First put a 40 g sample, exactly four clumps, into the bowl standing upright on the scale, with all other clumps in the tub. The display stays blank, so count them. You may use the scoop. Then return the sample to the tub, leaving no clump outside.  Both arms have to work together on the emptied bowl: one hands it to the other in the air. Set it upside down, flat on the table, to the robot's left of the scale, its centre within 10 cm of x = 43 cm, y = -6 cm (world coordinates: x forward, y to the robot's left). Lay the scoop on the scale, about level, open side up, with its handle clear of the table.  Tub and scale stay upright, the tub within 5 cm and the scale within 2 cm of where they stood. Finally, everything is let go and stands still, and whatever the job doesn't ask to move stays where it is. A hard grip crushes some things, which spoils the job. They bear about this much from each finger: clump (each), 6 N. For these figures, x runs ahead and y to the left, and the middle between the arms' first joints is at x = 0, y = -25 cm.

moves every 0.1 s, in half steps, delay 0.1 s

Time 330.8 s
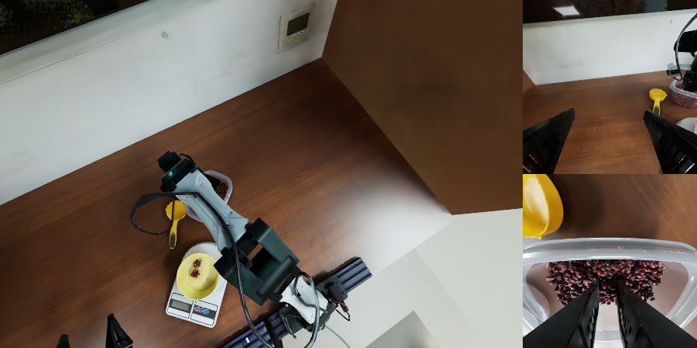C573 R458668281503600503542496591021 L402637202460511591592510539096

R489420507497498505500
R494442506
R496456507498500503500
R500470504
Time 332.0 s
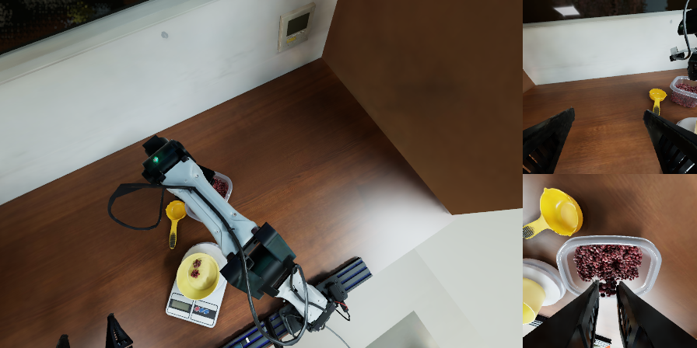C573 R457656282502600500542499591021 L402637202460511591592510539096

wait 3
R500486479
R500476461
R503462419501498503500
R503446384503496506500
R499442351509492517500
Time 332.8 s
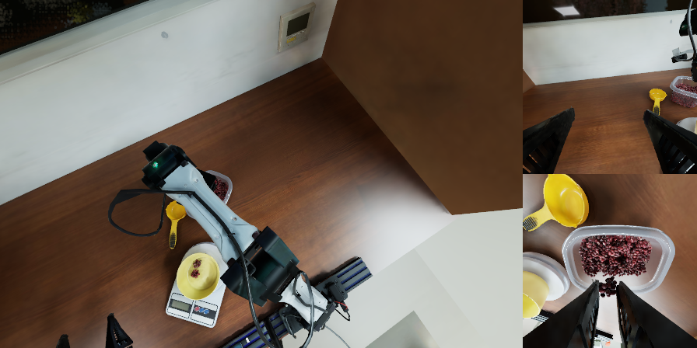C573 R459655273504600498539501592021 L402637202460511591592510539096

R497452338509492524500
R507470328508492523500
R511484330504492521500
R512498345503496518500
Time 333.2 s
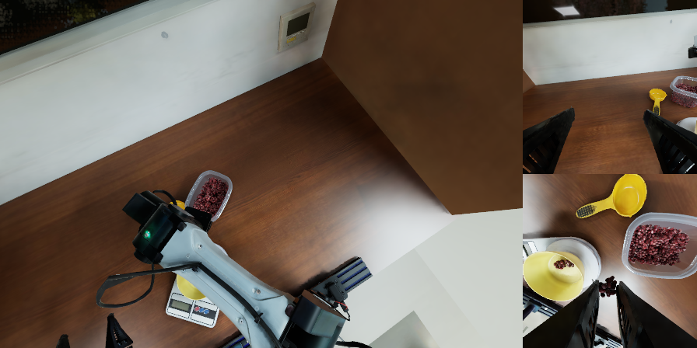C573 R457648246491599504530499595020 L402637202460511591592510539096

R510506363504498516500
R508534398502502513500
R507556428502504508500
R507574460502508501500
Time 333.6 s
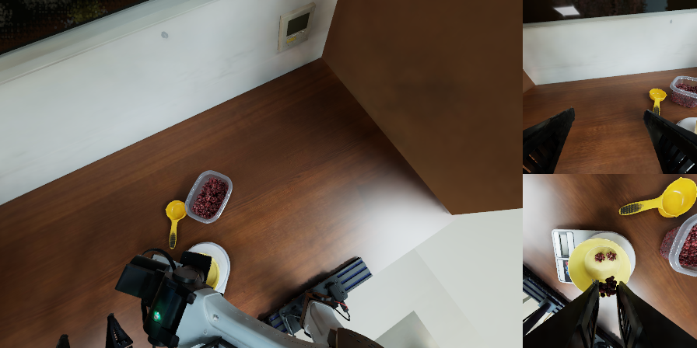C573 R456651228482598504524500597020 L402637202460511591592510539096

R510578476501508498500
R508564491503508499500
R511558493503506495500
R513542494501504494500
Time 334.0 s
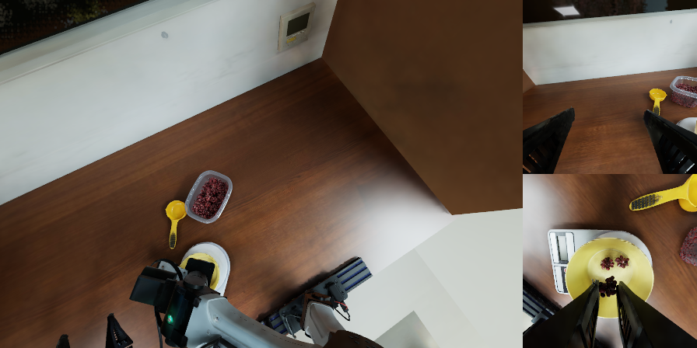C573 R455661224479598504526502596020 L402637202460511591592510539096

R512528495503504495500
R512518495
R511516497
R511516497
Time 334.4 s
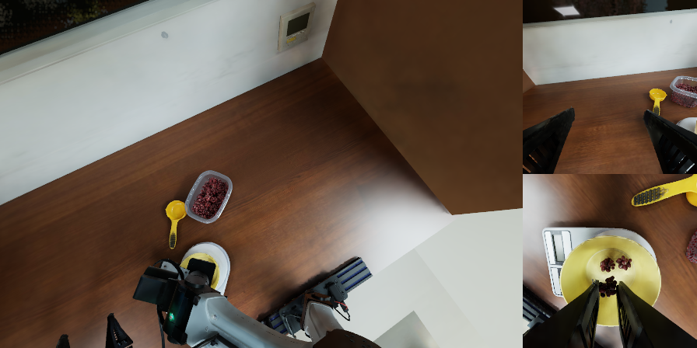C573 R455662224480598504527502596020 L402637202460511591592510539096

R511516497
R510512499
R507506500
hold
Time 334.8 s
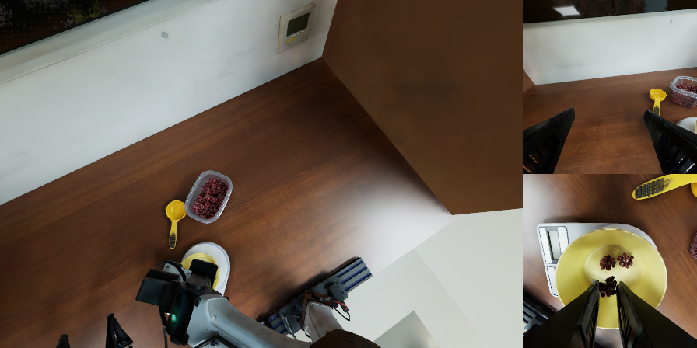C573 R457664224481598505528500596020 L402637202460511591592510539096

hold
hold
hold
R498498499500498500509
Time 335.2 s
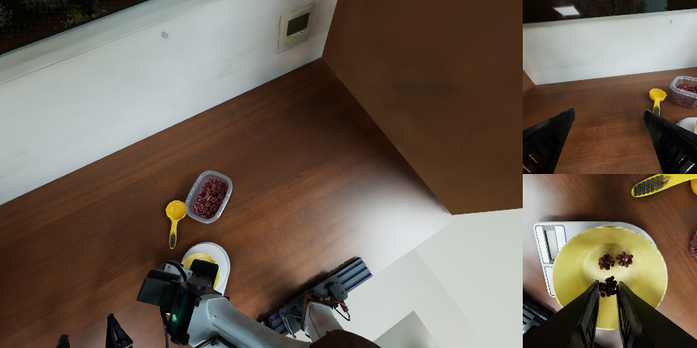C573 R457665224482598506528500596020 L402637202460511591592510539096

R498498499500498500509
R498498499500498500506
hold
hold
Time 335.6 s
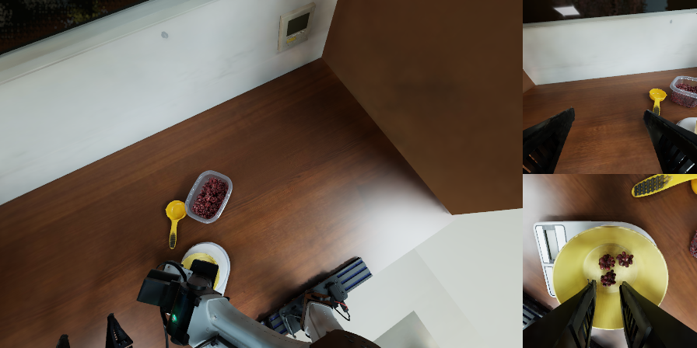C573 R457665224482598506528500596029 L402637202460511591592510539096

hold
R496480502
R494460503
R484428512
R476404518500500507500
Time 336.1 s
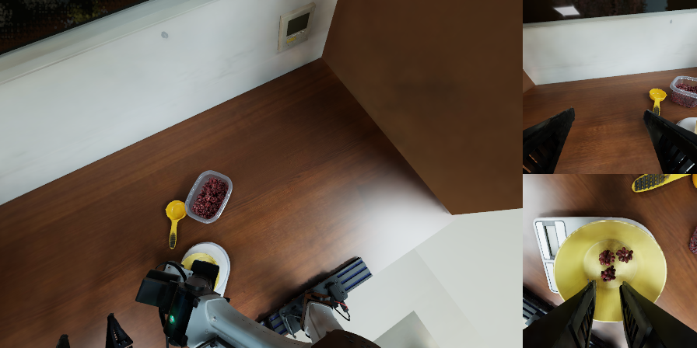C573 R458661223485599505528499596029 L402637202460511591592510539096

R474406540500502507492
R480420558500504504492
R490450593497506498495
R495480615496506491500
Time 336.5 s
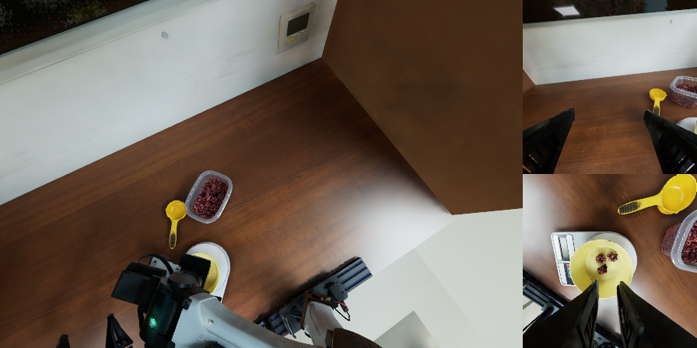C573 R456648230484598506530499595022 L402637202460511591592510539096

R502502633492508486500
R502506640492506486500
R501506642491504488500
R499506641493504489500
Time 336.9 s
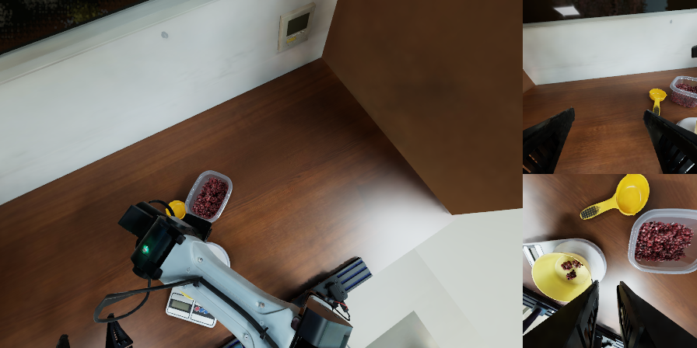C573 R457648255495600504539498592022 L402637202460511591592510539096

R498512626493502492500
R500518616495502493500
R503528590496500495500
R503534574
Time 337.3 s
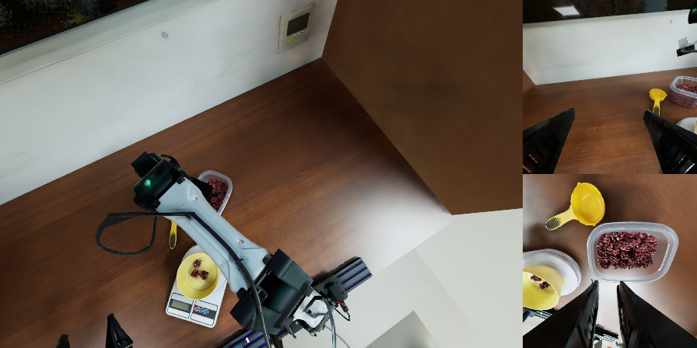C573 R457651275500600501542499591022 L402637202460511591592510539096

R504532549
R502526536
R501516522
R502508517
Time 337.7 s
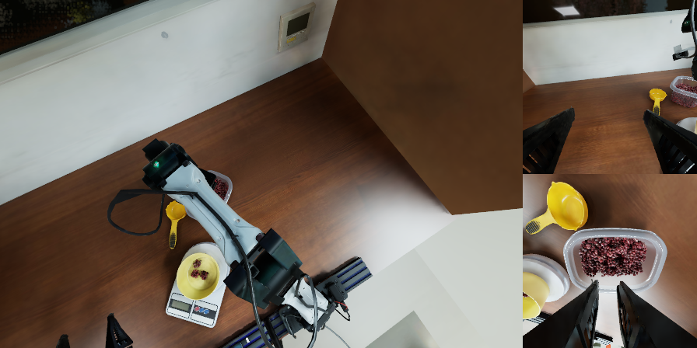C573 R458655279502600500541500591022 L402637202460511591592510539096

R501504514
R501504514
R499504513
R499504513
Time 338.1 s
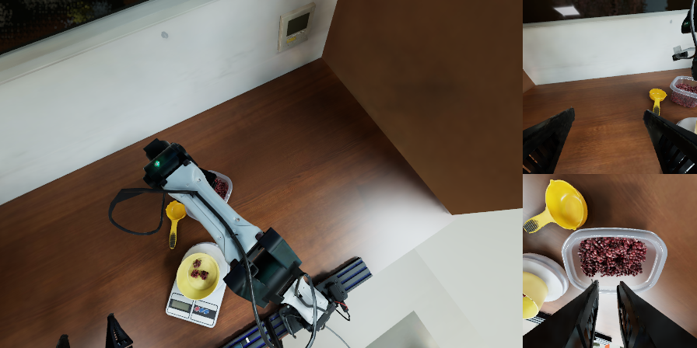C573 R458655279501600500541500591022 L402637202460511591592510539096

R500504512
R500504507
hold
hold
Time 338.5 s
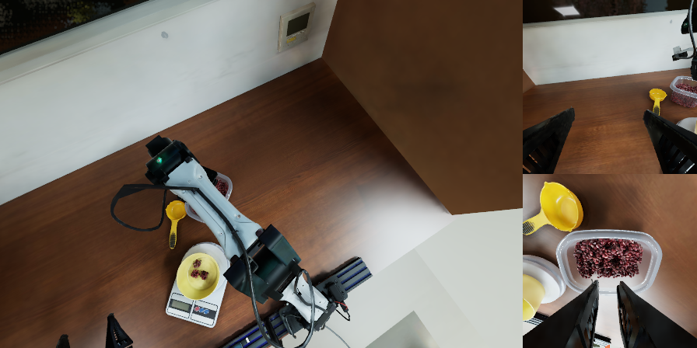C573 R458656281501600500541500591022 L402637202460511591592510539096

hold
hold
R498516499
R499536497
R500562496
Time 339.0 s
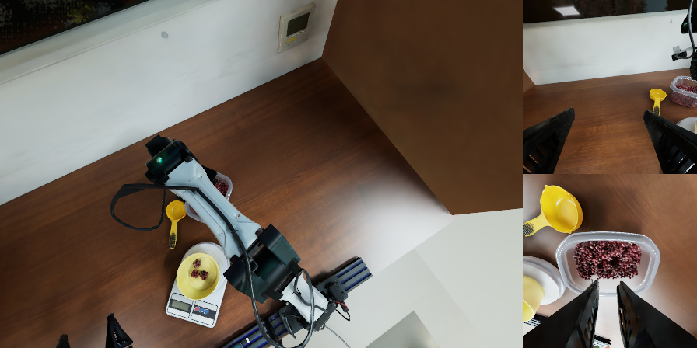C573 R457657283499600502541498591022 L402637202460511591592510539096

R511576485494500494500
R511562485494500494500
R512558484492500493500
R510556487494500494500
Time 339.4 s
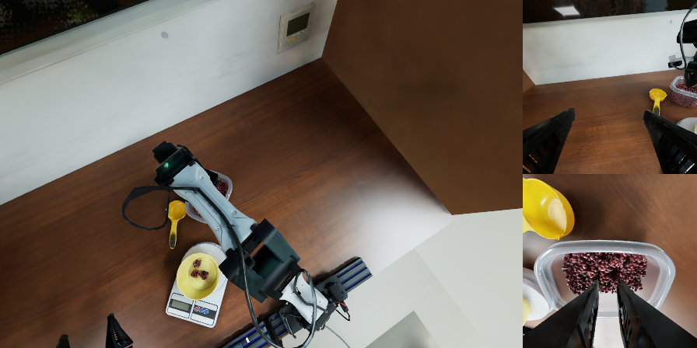C573 R457665283499600502541499591022 L402637202460511591592510539096

R511556485494500494500
R512546484494500494500
R512542484496500495500
R510538487
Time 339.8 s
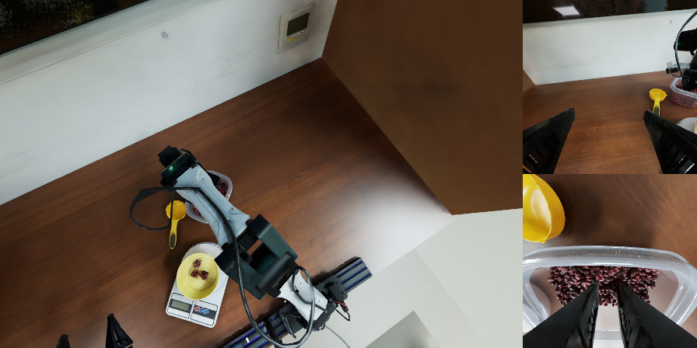C573 R457671283500600501541499591022 L402637202460511591592510539096

R511536485496500495500
R512532484494500494500
R512534484494500494500
R512534484494500494511
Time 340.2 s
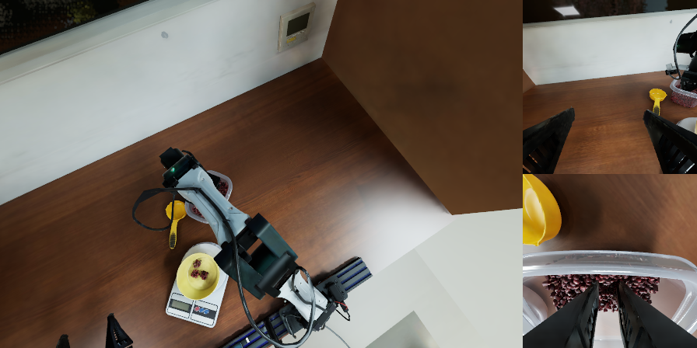C573 R457673283499600502541499591022 L402637202460511591592510539096

R512534484494500494511
R511532485494500494495
R511526485496500495490
R511520485496500495506
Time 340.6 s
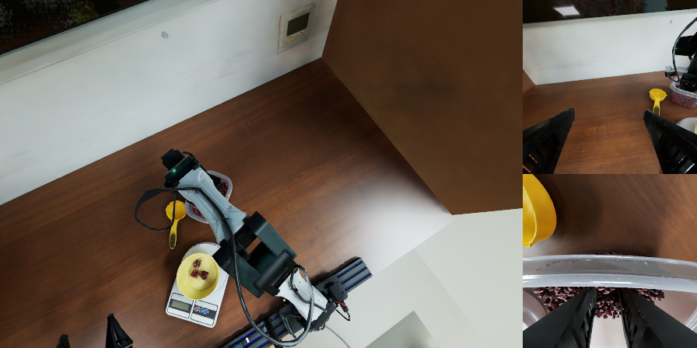C573 R457676283500600501541499591023 L402637202460511591592510539096

R511518485496500495510
R511518485496500495494
R511518485496500495489
R510516487496500495506
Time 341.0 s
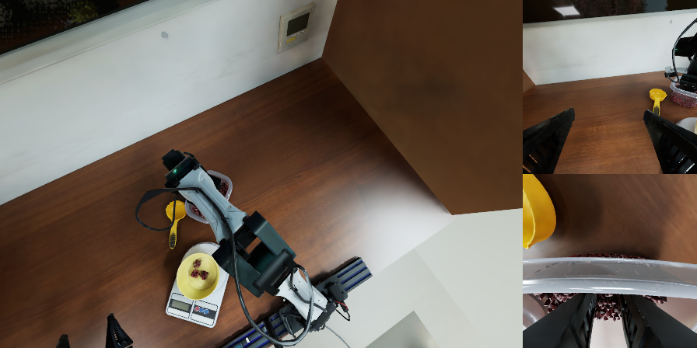C573 R456676282498600500541501591022 L402637202460511591592510539096

R512516491499500495511
R513518489499500495495
R511518485497500494489
R511518485497500494505
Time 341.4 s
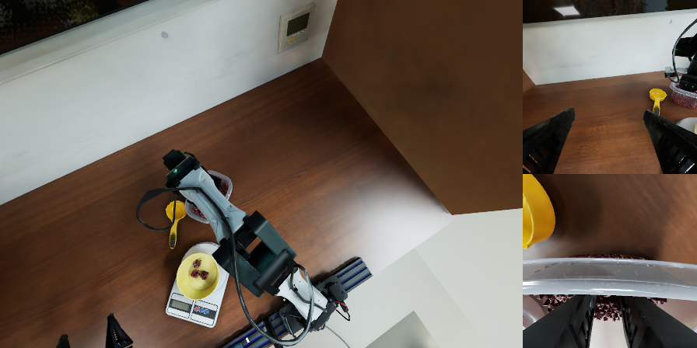C573 R456676282498600500541501591026 L402637202460511591592510539096

R512518491500500493510
R513518489497500494495
R513520486497500494490
R511520488497500494494
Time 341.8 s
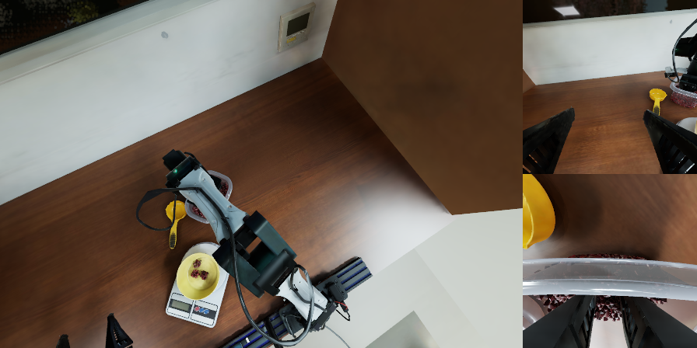C573 R456676282498600500541501591023 L402637202460511591592510539096

R512522491500500493500
R512522491500500493500
R513520489500500493500
R514520492500500493500
R514518492500500493500
R500500500500500500500
hold
R500498500
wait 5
R502500501501500498506
R502500501501500498506
hold
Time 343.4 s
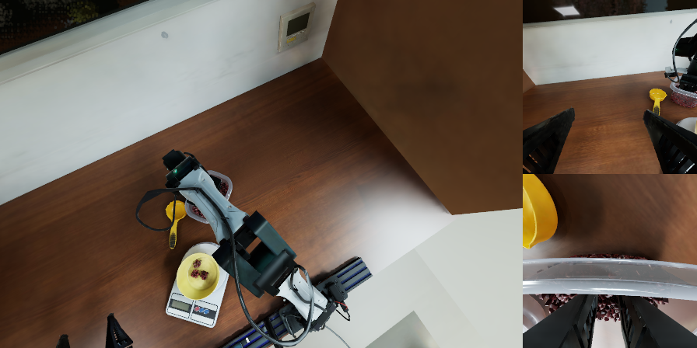C573 R457676283498600500541500591028 L402637202460511591592510539096

hold
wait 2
R501500498500500500493
R501500498500500500493
hold
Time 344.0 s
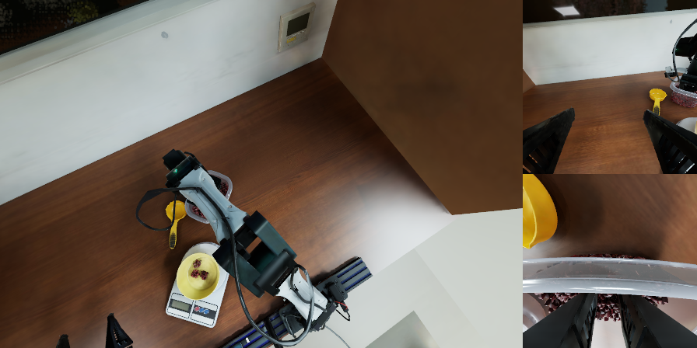C573 R456676282498600499541502591022 L402637202460511591592510539096

hold
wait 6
R502500501501500498506
R502500501501500498506
hold
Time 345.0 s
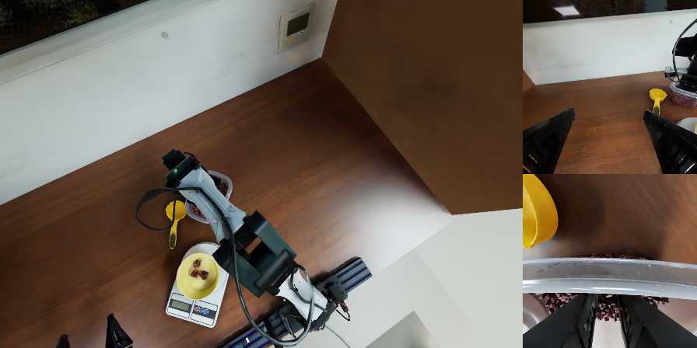C573 R457676283498600500541500591027 L402637202460511591592510539096

hold
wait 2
R501500498499500502493
R501500498499500502493
hold
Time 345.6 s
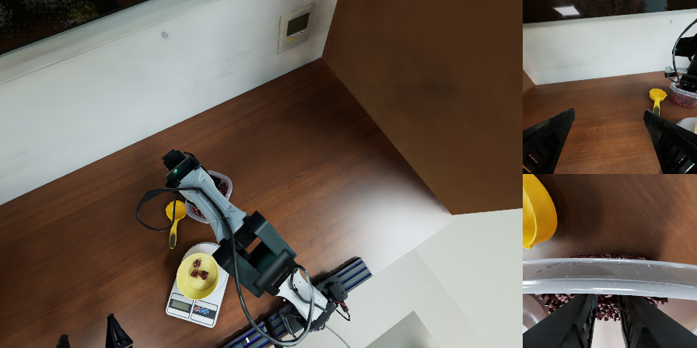C573 R456676282498600500541501591021 L402637202460511591592510539096

hold
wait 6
R502500501500500500506
R500500500500500500506
hold
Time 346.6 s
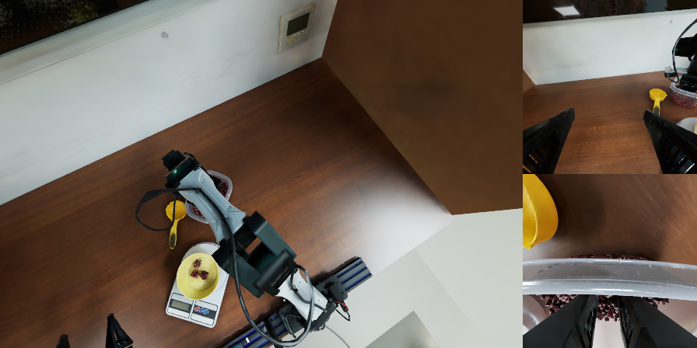C573 R456676282499600501541500591026 L402637202460511591592510539096

hold
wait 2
R499500497497500501493
R499500497497500501493
hold
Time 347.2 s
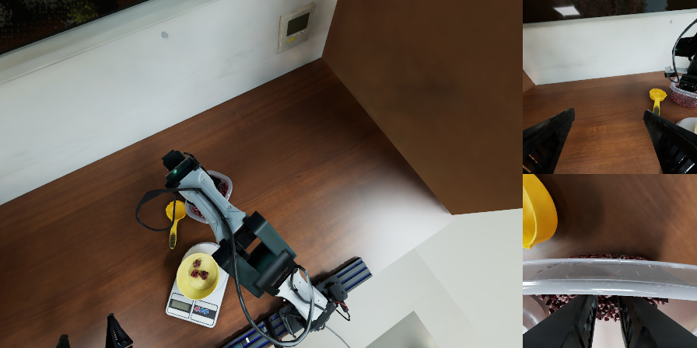C573 R456676282498600500541501591021 L402637202460511591592510539096

hold
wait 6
R500500500500500500506
R502500501500500500506
hold
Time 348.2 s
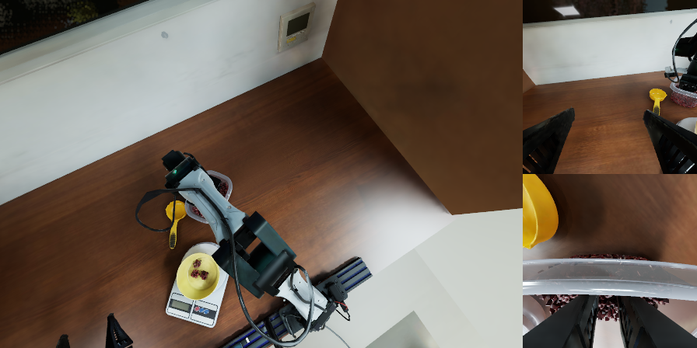C573 R456676282499600501541500591025 L402637202460511591592510539096

hold
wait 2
R499500497497500501493
R499500497497500501493
hold
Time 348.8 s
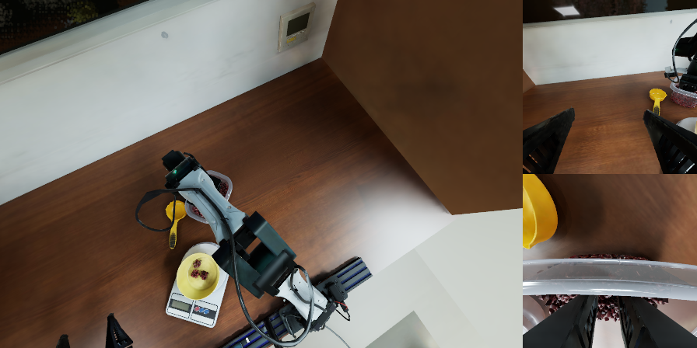C573 R456676282498600500541501591020 L402637202460511591592510539096

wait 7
R493494508
R487486514
R486470515
R487456514
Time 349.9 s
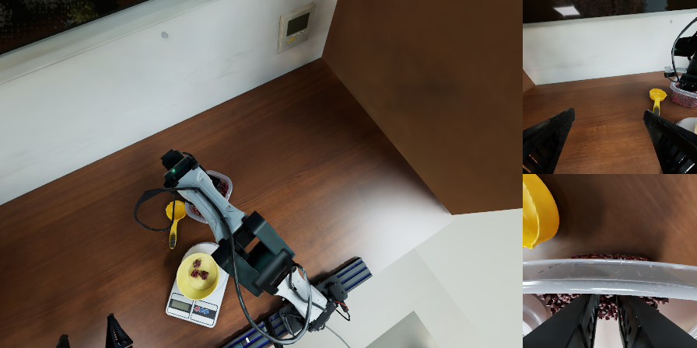C573 R456675282500600499541501591020 L402637202460511591592510539096

R487430511502502504500
R487412511503502502500
R484410512504500505500
R486422513506502506500
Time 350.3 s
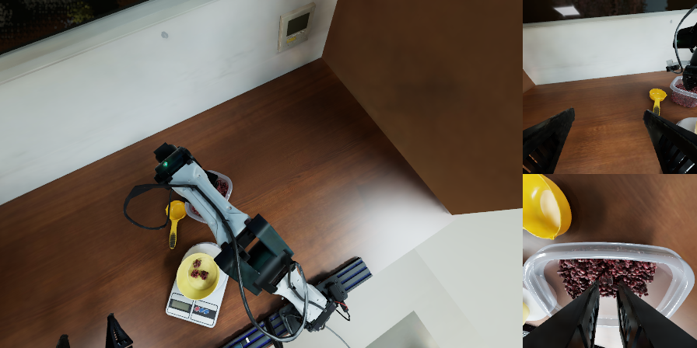C573 R457664283502600499541500591020 L402637202460511591592510539096

R488444509504502505500
R489456507
R489472507
R490486506
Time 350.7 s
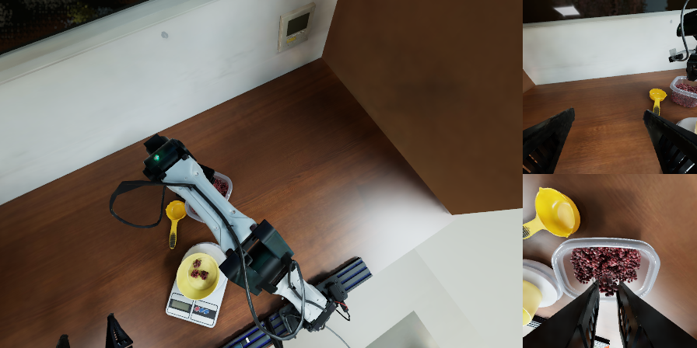C573 R456657283502600500541499591020 L402637202460511591592510539096

R491494504
R491494504
R491494504
R491494504
R492494502
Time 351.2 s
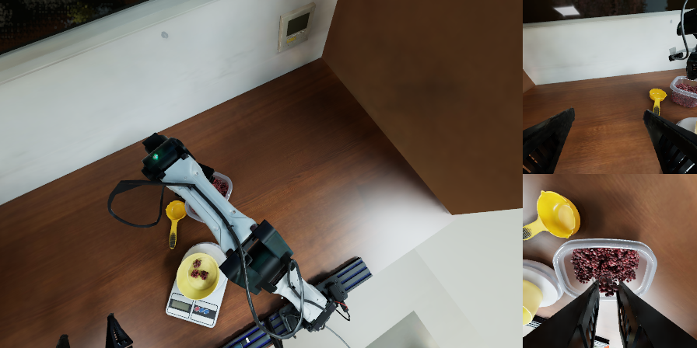C573 R456657284502600501541499591020 L402637202460511591592510539096

R493494500
R496498500
hold
hold
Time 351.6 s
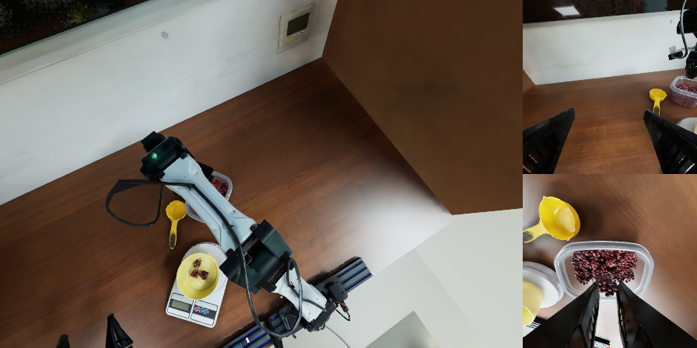C573 R456656284501600501542499591020 L402637202460511591592510539096

hold
R500490479
R502478462
R506466422499498502500
R506442390504494509500
R506430362510490519500
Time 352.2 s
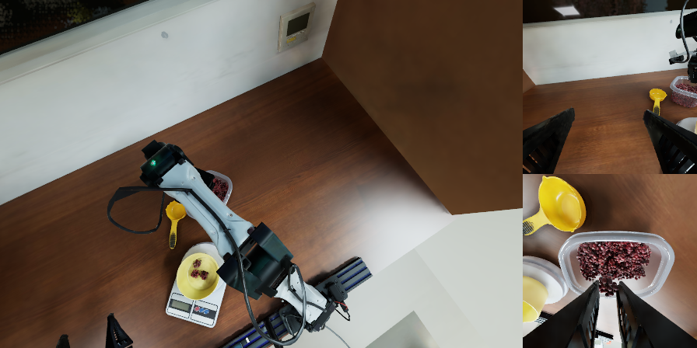C573 R457657274505600498541500591020 L402637202460511591592510539096

R508436347511488525500
R516456338508488526500
R519472340507488525500
R522490355504492521500
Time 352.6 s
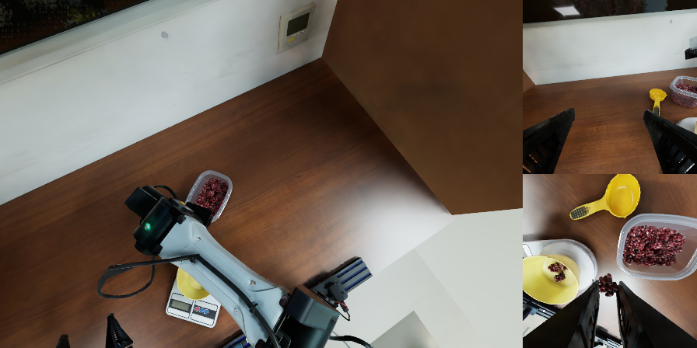C573 R458649249492600504532499595020 L402637202460511591592510539096

R519500372505494519500
R514528409504498514500
R510550434501500510500
R510566467
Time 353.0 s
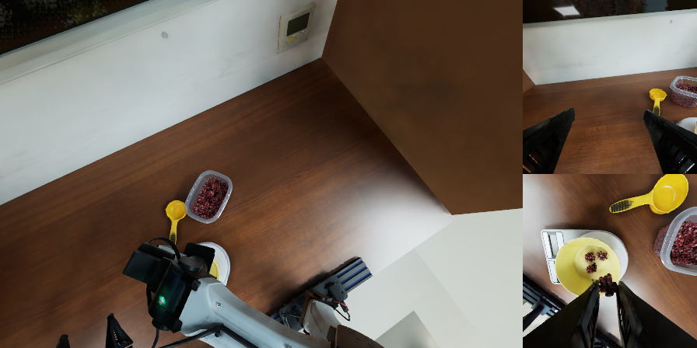C573 R458653232482598505527499596020 L402637202460511591592510539096

R509568480
R508552491
R509544492
R511532493
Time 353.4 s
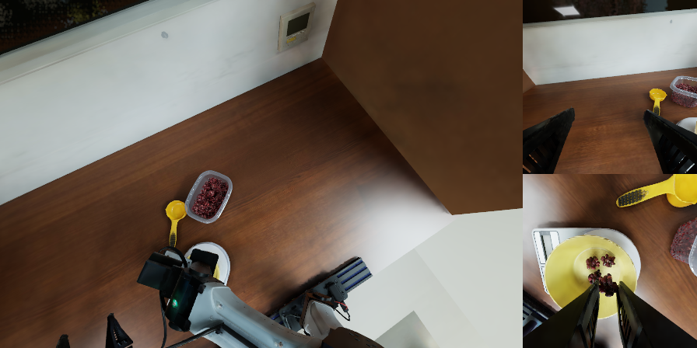C573 R457662230480598506528500596020 L402637202460511591592510539096

R511520493
R510512494
R509510496
R509510496
R509510496
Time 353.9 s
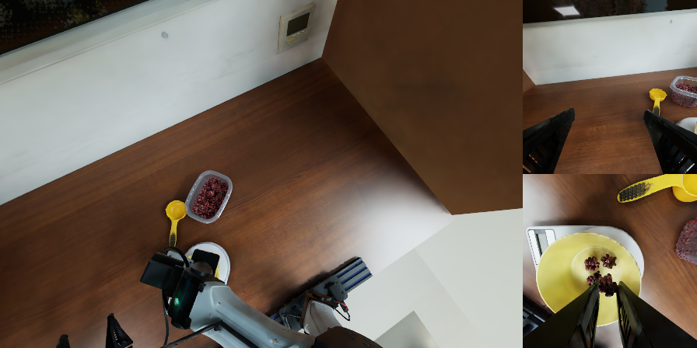C573 R458664229481598505528500596020 L402637202460511591592510539096

R506506497
hold
hold
hold
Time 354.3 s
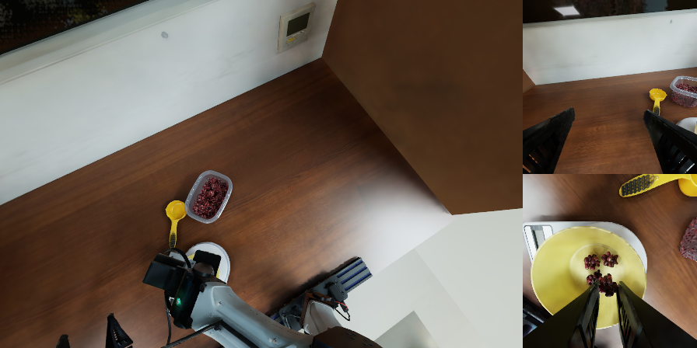C573 R459665229482598505528500596020 L402637202460511591592510539096

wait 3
R500496500502500501510
R500496500502500501510
R500496500502500501505
R499496502
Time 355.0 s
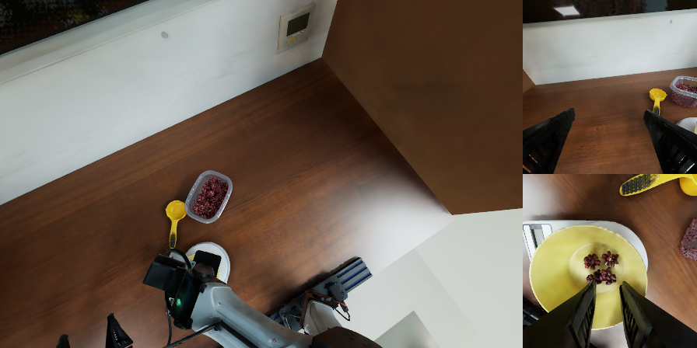C573 R459665229482598506528500596029 L402637202460511591592510539096

hold
hold
R497478498
R495458497
R486426496
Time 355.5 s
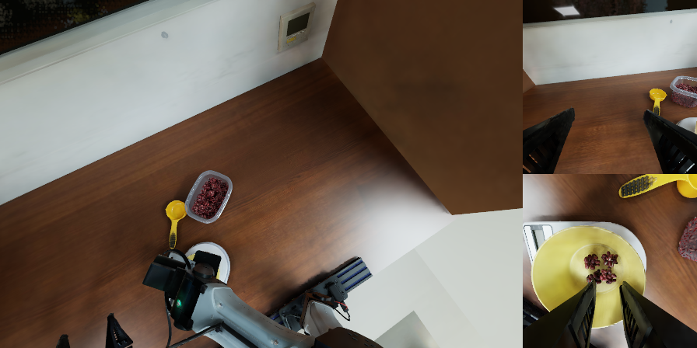C573 R460664228484599505528499596029 L402637202460511591592510539096

R472400500501500505500
R464400498506500513540
R466416494509500517540
R473448479515500522535
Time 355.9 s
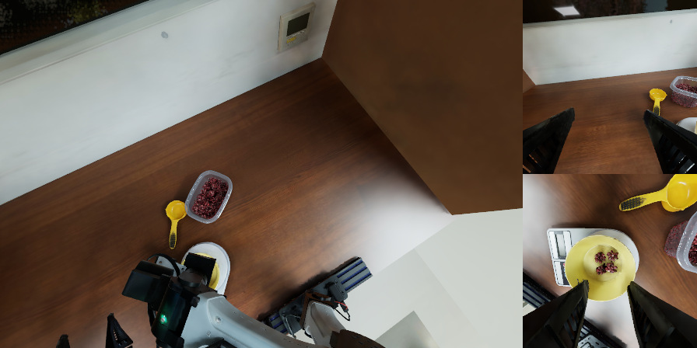C573 R456650227480598507527498596068 L402637202460511591592510539096

R474468473521500528517
R474490462531500539508
R481508457536504542500
R489516459538506538500
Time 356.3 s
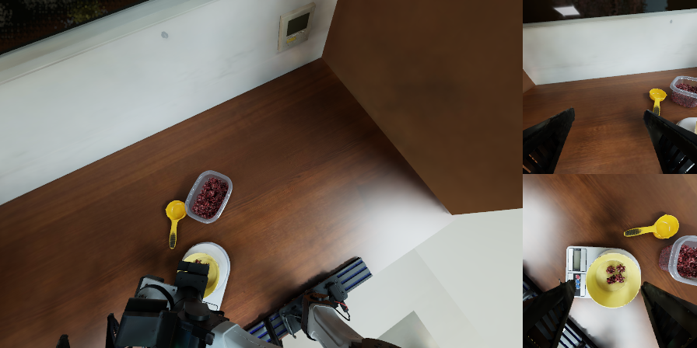C573 R449646219456588519523491597084 L402637202460511591592510539096

R493516468537510535500
R494512483534512529500
R496510491532512525500
R497506501527512518500
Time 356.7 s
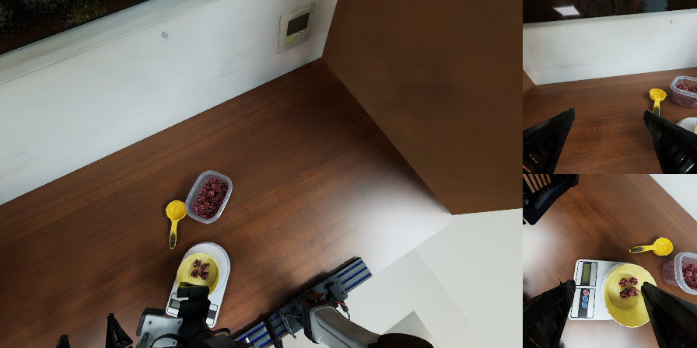C573 R446648210438572532526481595084 L402637202460511591592510539096

R501504505521510512500
R503500511513508505500
R503502511508506502500
R501500510504506500500
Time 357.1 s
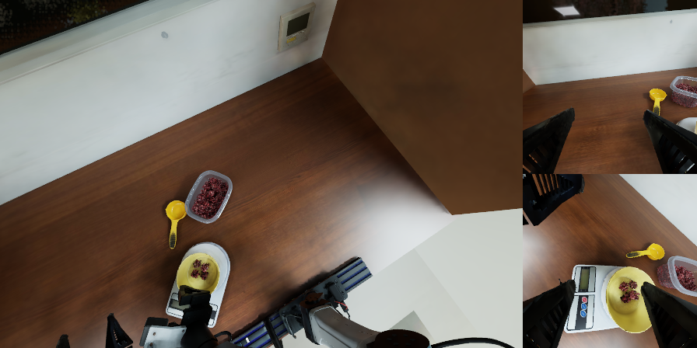C573 R446648210435566538529475592084 L402637202460511591592510539096

R501500505
R500500504
R500502504
hold
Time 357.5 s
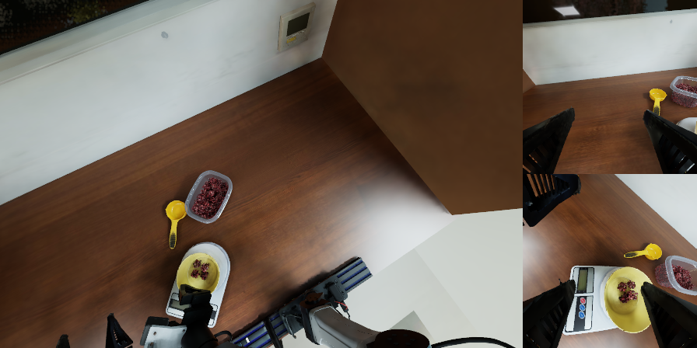C573 R447648211435565540531475592084 L402637202460511591592510539096

hold
hold
hold
R499518502501498498460
